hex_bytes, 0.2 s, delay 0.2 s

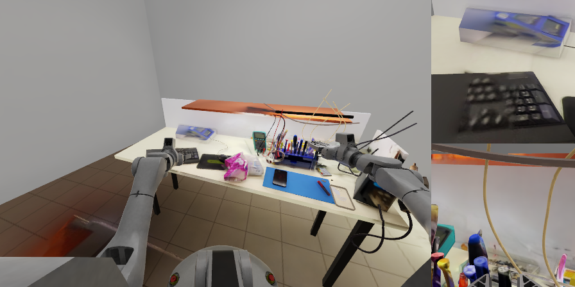R 520 396 768, -18 18 97, 98 0 19, 19. L -211 458 750, -2 45 89, 100 1 2, 119. Base. Camera 587, 0 46 89, 100 1 0

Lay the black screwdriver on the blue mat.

80880489B800800800D78800800800800800800027800800800
